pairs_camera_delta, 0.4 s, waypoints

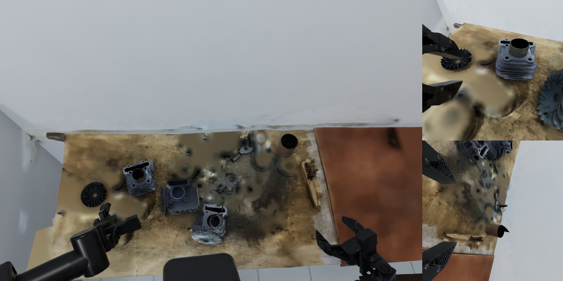R 404 288 1075, -34 -41 84, 90 -39 18, 103. L -402 283 1218, -21 -21 96, 30 92 27, 45. Camera 1327, 0 -45 -89

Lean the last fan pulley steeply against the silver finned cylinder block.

L: position x=-67 y=+3 z=+45 rotation rx=+11.4 ry=-11.7 rz=-4.8 grip=+1
